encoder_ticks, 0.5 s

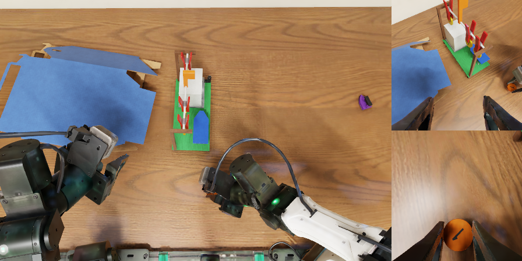R joints 44 79 24 1 -20 -22, 176 -7 31, 15 62 -77, 95 -30 -5, 29. L joints 8 44 60 -62 32 31, 214 195 277, 66 -42 -62, -55 -83 -2, 50. Camera 53 36 883, 32 0 -95, 0 -100 0
2549,2946,2318,2061,1818,1800,29,2140,2549,2733,1343,2415,2395,50

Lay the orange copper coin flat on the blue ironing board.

2263,3006,2604,1669,1573,1362,23,2146,2537,2712,1342,2434,2403,50
